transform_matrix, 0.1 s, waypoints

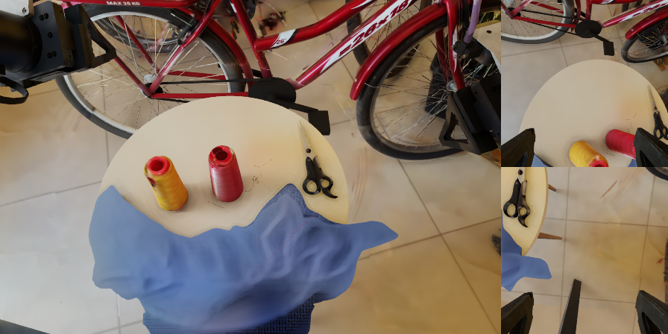R 337 -236 206, 27 15 -95, 43 -90 -2, 72. L 385 248 248, 62 -24 -75, 3 -94 33, 68. Camera 45 -7 565, 52 8 -85, 9 -99 -4
right matrix: 0.863 0.428 0.267 0.337 0.403 -0.903 0.147 -0.236 0.304 -0.020 -0.952 0.206; gripper: 0.072
left matrix: 0.786 0.032 0.617 0.385 0.227 -0.944 -0.240 0.248 0.575 0.329 -0.749 0.248; gripper: 0.068

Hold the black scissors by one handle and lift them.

right matrix: 0.822 0.525 0.220 0.344 0.495 -0.850 0.179 -0.205 0.281 -0.039 -0.959 0.176; gripper: 0.071
left matrix: 0.754 0.015 0.656 0.409 0.309 -0.891 -0.334 0.210 0.580 0.454 -0.677 0.238; gripper: 0.067
